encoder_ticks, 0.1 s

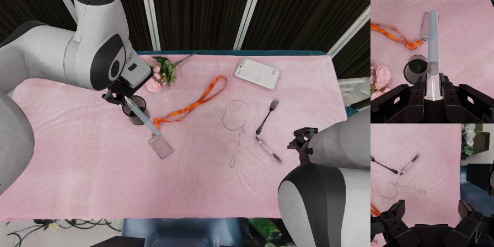R joints 0 -42 0 -152 -1 113 45, 338 -252 329, 4 -1 -100, -100 -1 -4, 85. L joints 5 2 -12 -121 4 116 68, 518 202 257, -11 7 -99, -84 52 13, 19. Camera 225 -3 866, 35 3 -94, 8 -100 0
2048,1576,2048,315,2042,3334,2556,85,2108,2076,1912,677,2093,3369,2825,19

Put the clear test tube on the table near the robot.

2048,1576,2048,315,2042,3334,2556,85,2096,2086,1894,669,2004,3332,2946,0
